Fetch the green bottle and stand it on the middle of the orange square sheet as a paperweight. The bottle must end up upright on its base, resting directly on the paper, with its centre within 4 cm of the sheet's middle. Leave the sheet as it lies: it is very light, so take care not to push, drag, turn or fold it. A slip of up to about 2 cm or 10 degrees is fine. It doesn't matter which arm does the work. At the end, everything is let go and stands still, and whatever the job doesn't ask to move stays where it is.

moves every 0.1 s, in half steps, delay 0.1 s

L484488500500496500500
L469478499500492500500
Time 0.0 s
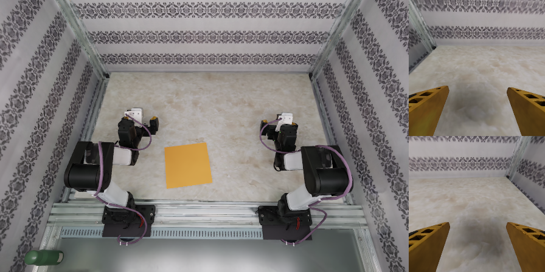C561 R583716382512537592599499488093 L433713388506535594600499494093

L441452489500484500500
L422424483500478500500
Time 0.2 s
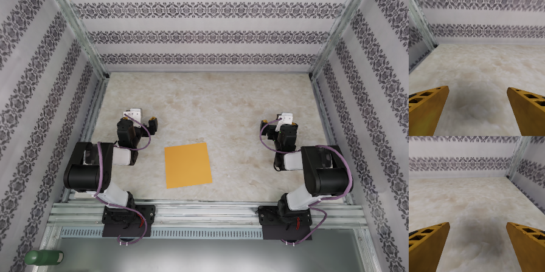C561 R583716382512537592599499488093 L429713387503537593600499498093

L404400464497472500500
L394396451492468501500
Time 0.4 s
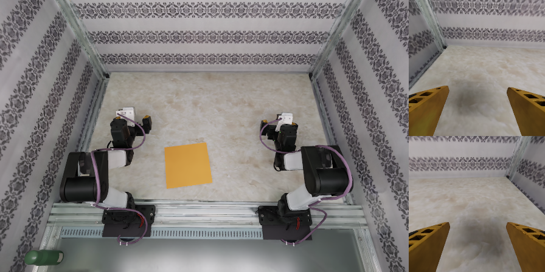C561 R583716382512537592599499488093 L422704385495534594600499506093

L389410427483464498500
L392430408474462496500
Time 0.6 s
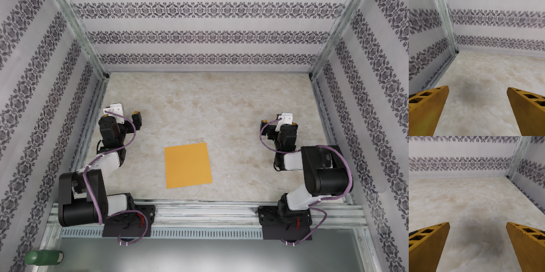C561 R583716382512537592599499488093 L412693381485533593599499516093

L397460387467458492500
L403476371465458491500
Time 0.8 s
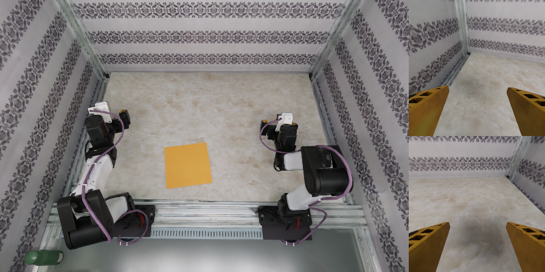C561 R583716382512537592599499488093 L402687373474537589596498528093

L412494357464454487500
L417500348465452485500
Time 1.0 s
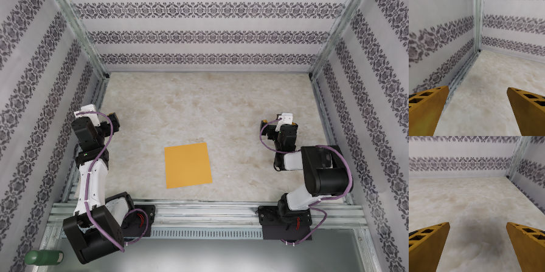C561 R583716382512537592599499488093 L393685362463543582591499541093

L432504343469448484500
L441506340472446484500
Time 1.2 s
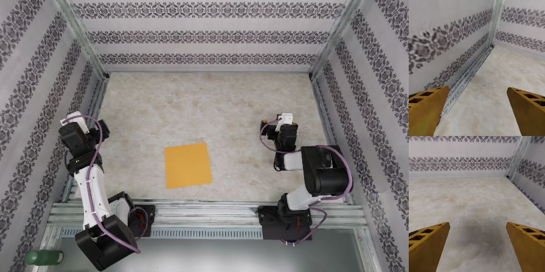C561 R583716382512537592599499488093 L385685350453550572583499555093

L456506334476444482500
L464504331479440482500
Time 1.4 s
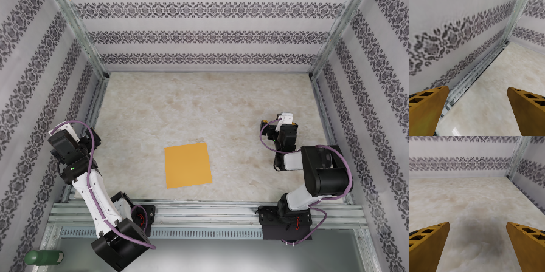C561 R583716382512537592599499488093 L380686337444556561573499569093

L480500334483438483500
L493498337485436484500
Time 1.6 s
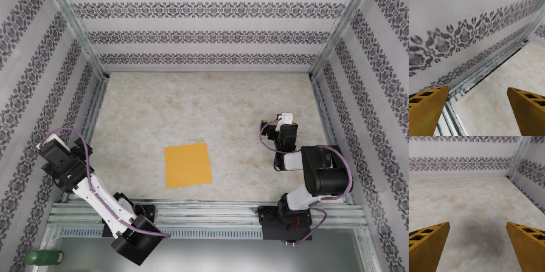C561 R583716382512537592599499488093 L376686323436561546558499582093

L508496348489436485500
L517494353492436485500
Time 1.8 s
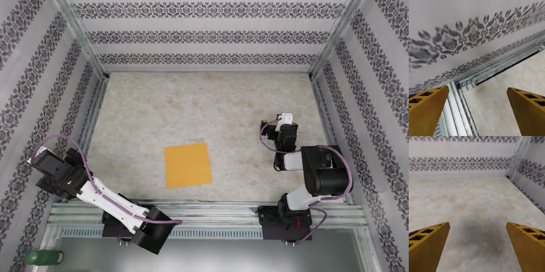C561 R583716382512537592599499488093 L375686311430564532541499591093

L528494360493434486500
L536494367495434488500
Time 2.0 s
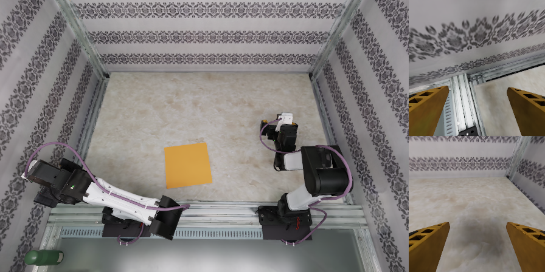C561 R583716382512537592599499488093 L375686298427567516521499598093

L545492381497436492500
L549492389498434493500
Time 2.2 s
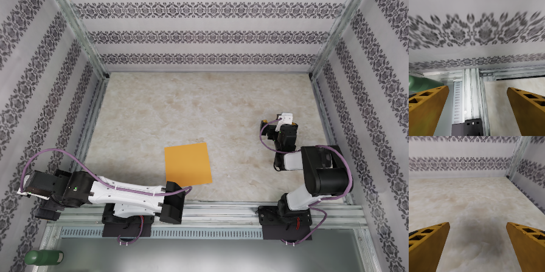C561 R583716382512537592599499488093 L377686287428569501501499600093

L550492397498436496500
L547492397498434496500
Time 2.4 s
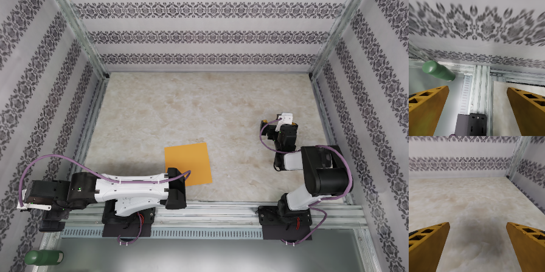C561 R583716382512537592599499488093 L380687279430570488483499599093

L538492401498436499500
L529494409497444500500
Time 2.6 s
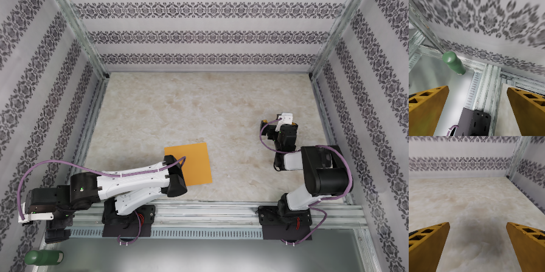C561 R583716382512537592599499488093 L384688270435571475464499593093

L508496427497460500500
L487500436497470500500
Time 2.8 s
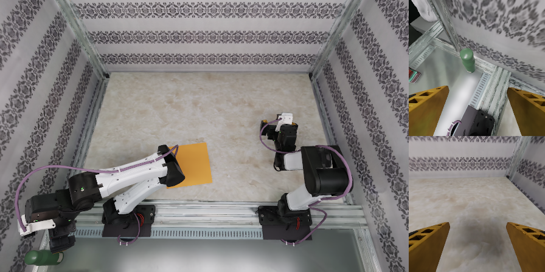C561 R583716382512537592599499488093 L386688263440572466450500587093

L479496458495486503500
L482490471493492508500
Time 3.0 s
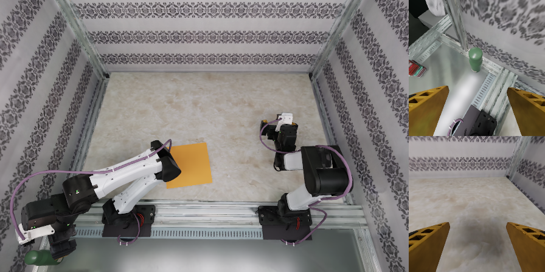C561 R583716382512537592599499488093 L385689261443574465448500585093

L492486482492494509500
L494488489495496506500
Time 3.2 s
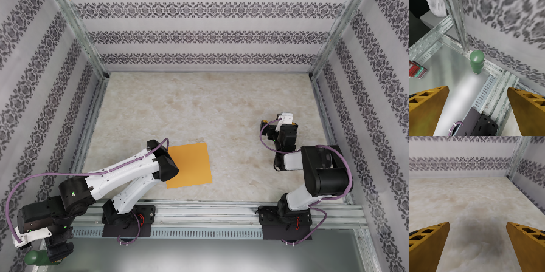C561 R583716382512537592599499488093 L384689259442573464447500585093

L495490490495496506500
L495492490495496506500
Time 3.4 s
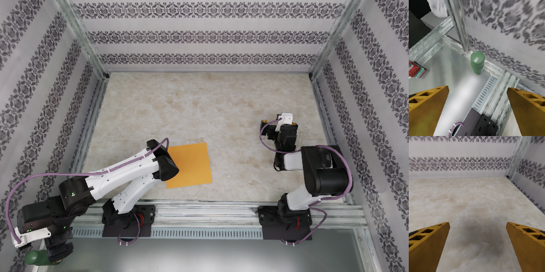C561 R583716382512537592599499488093 L384689259442573463447501585093

L495492490495496506500
L497492492496496505500
L497492492496496505500
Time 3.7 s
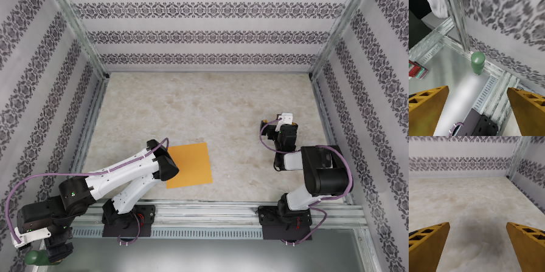C561 R583716382512537592599499488093 L384689259443573463446501584093

L497492492496496505500
L497492492496496505500
L497492492498496506500
L497492492498496506500
L497494495498498506500
L497494495
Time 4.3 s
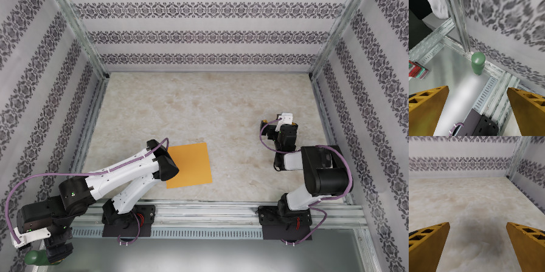C561 R583716382512537592599499488093 L384688259442573462446501584093

L497494495
L495494496
L496494499
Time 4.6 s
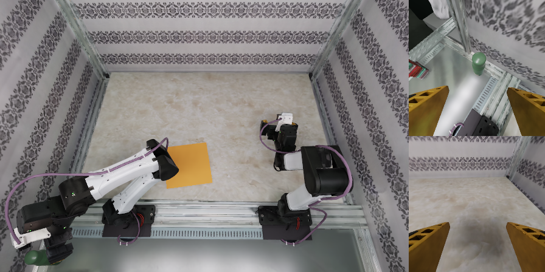C561 R583716382512537592599499488093 L384688259443572462446501584093

L496494499
L496496499
L497496497
L497496497
L496496499
L496496499
L496494499
L484506491
L471518485
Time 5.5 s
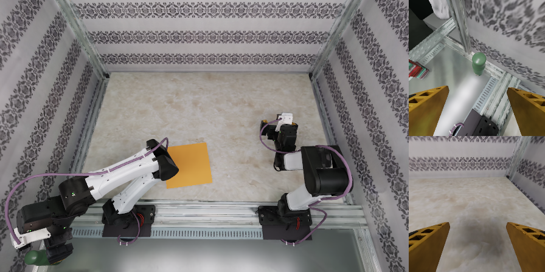C561 R583716382512537592599499488093 L384688258442572462446501584093

L450540472
L434552464
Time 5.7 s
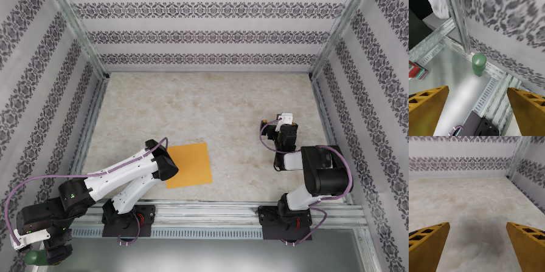C561 R583716382512537592599499488093 L382692257443573462445501584093

L423556457496498505500
L419550453494498510500
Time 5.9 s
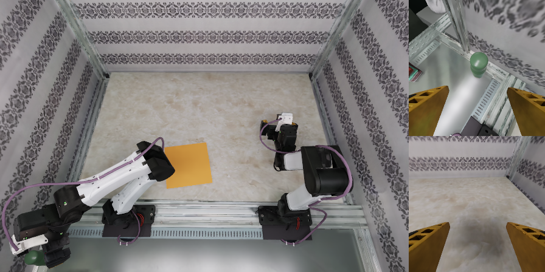C561 R583716382512537592599499488093 L377699255446576464446501584093

L425534456491498513500
L435520459490498515500
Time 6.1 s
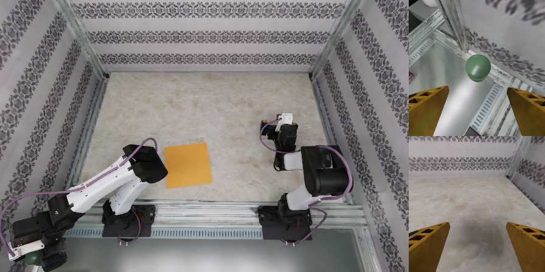C561 R583716382512537592599499488093 L373706252447577465445501584093

L448504468488500516500
L460496476491500516500
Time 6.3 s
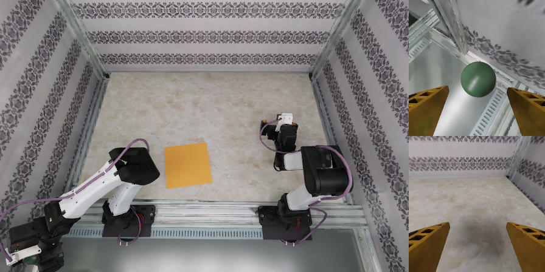C561 R583716382512537592599499488093 L369708250446576464445501584093

L473492485492500512500
L482494490495500509500
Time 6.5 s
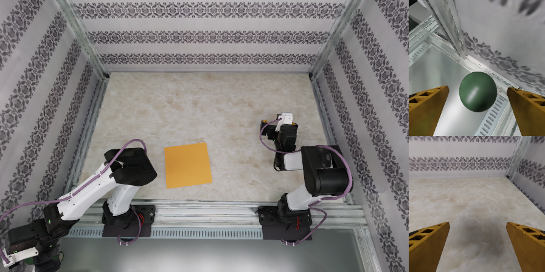C561 R583716382512537592599499488093 L367708248444574463445501584093

L490494494496500507500
L494496498
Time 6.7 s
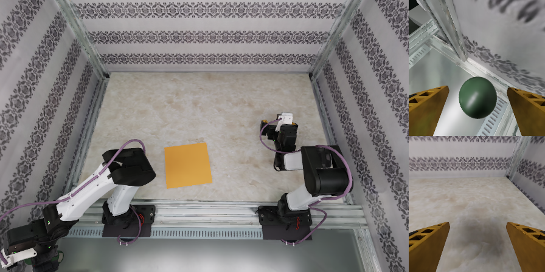C561 R583716382512537592599499488093 L366707248443573462445501584093

L496498499
L496498499
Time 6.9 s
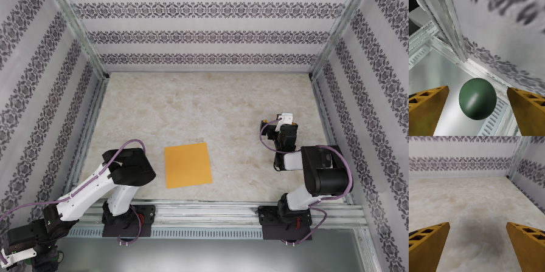C561 R583716382512537592599499488093 L366707248443573462445501584093

hold
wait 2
L498498499499500502460
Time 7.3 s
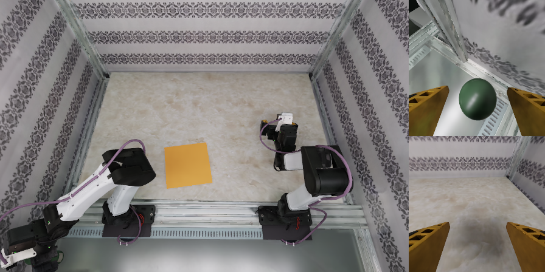C561 R583716382512537592599499488093 L366707248443572462445501584093

L498498499499500502460
L498498499499500502460
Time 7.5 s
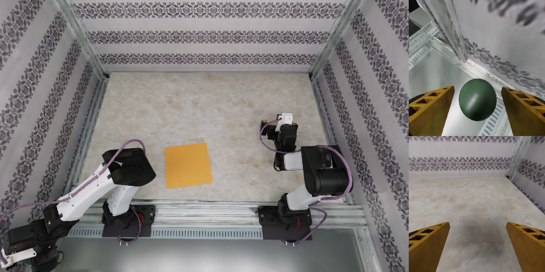C561 R583716382512537592599499488093 L366707248443572462445501584054

L498500499499500502471
L498500499499500502480
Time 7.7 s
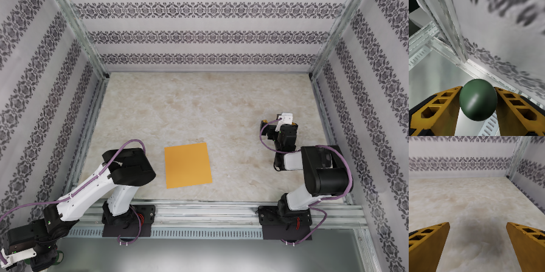C561 R583716382512537592599499488093 L366707248443572462445501584045

L497498500499500502481
L498500499499500502481
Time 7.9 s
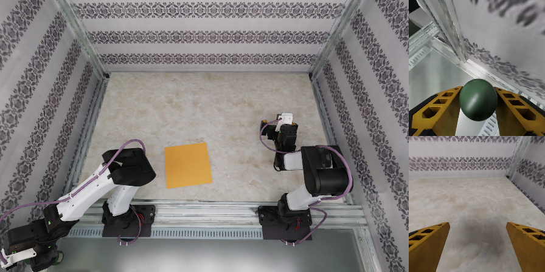C561 R583716382512537592599499488093 L366707248442572462445501584045

L497498500499500502481
L500478500
L500456500
L501426508499502502490
L501400517499506502490
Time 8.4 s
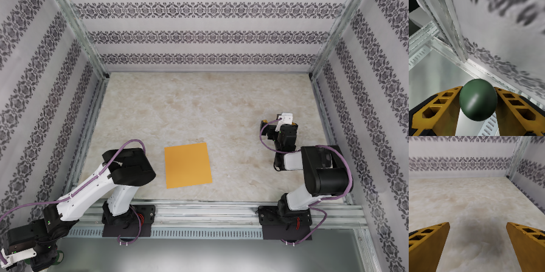C561 R583716382512537592599499488093 L367706248444574463445501584045

L499386547498516506490
L504390575496526507490
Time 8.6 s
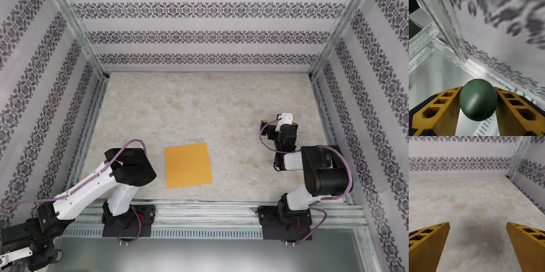C561 R583716382512537592599499488093 L366699250442573463447501585045

L513414620499544504490
L519436643499556502490
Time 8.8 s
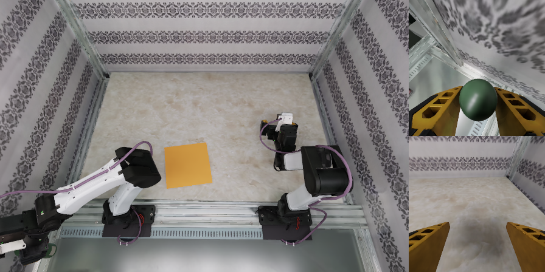C561 R583716382512537592599499488093 L365692258437571469457501590045

L520454660500568500490
L517462663499574502490
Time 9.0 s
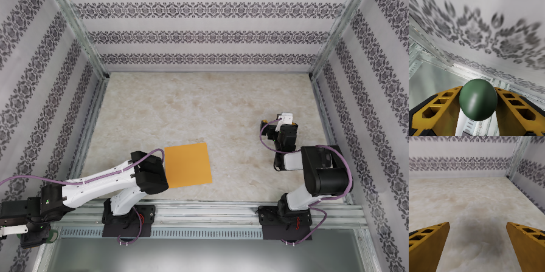C561 R583716382512537592599499488093 L366690272433572482475501597045

L518466662499576504490
L520466660501578508490
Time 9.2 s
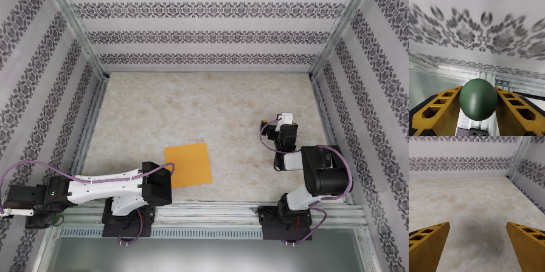C561 R583716382512537592599499488093 L367690286432573497497501600045

L529464655502576510490
L537464649504576511490
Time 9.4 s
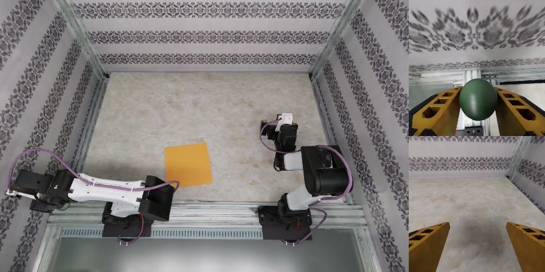C561 R583716382512537592599499488093 L369690299433573513519501598045

L556466646505576512490
L567466643507578514490
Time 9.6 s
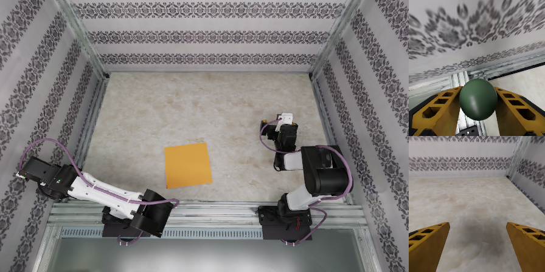C561 R583716382512537592599499488093 L373690311437573527540501592045

L585466637509580514490
L594468629511578512490
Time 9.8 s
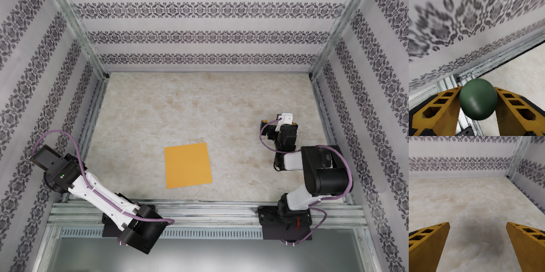C561 R583716382512537592599499488093 L380690323444572541560501580045

L610468620514580512490
L621468613515580510490
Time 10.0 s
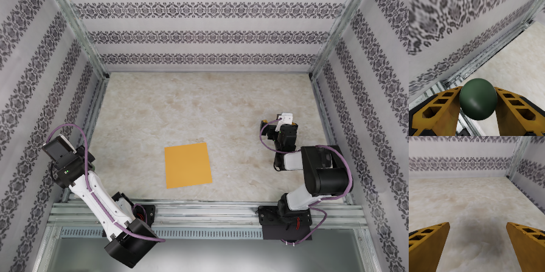C561 R583716382512537592599499488093 L389690332454572552576501565045

L633470600518580510490
L642470589519580509490
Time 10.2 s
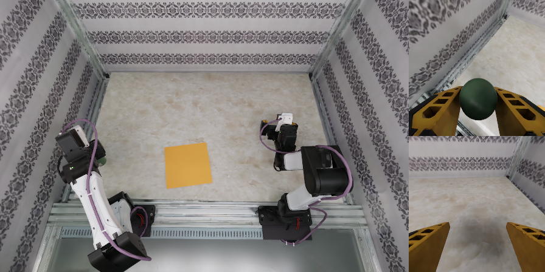C561 R583716382512537592599499488093 L400689340467571562589501546045

L652472572519580506490
L660468557520580504490
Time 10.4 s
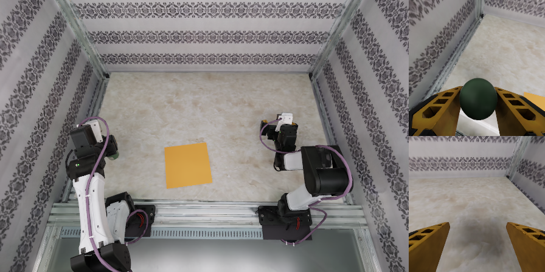C561 R583716382512537592599499488093 L413690346482570569597501525045

L667468539520580501490
L671470526518578500490
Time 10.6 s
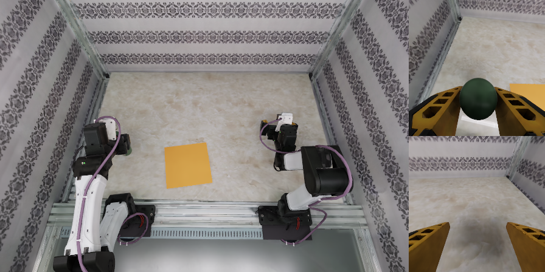C561 R583716382512537592599499488093 L427689348498569573600501502045

L674472511518578497490
L674472501518576494490
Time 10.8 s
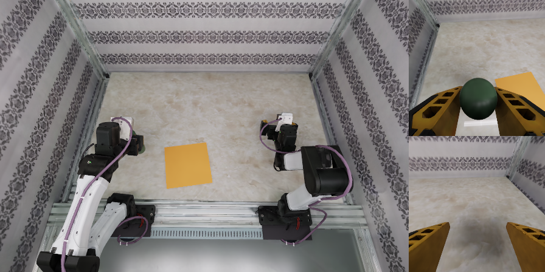C561 R583716382512537592599499488093 L441688348514568572598501480045

L668474490517570493490
L665470484515566492490
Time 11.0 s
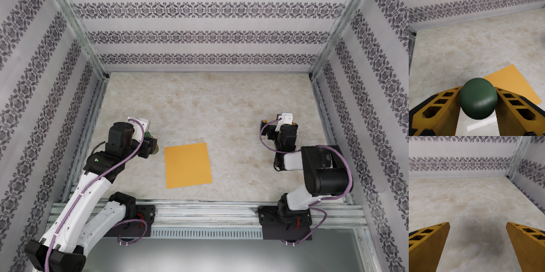C561 R583716382512537592599499488093 L454689346529568568592501460045

L648470483516558490490
L632468485515548489490
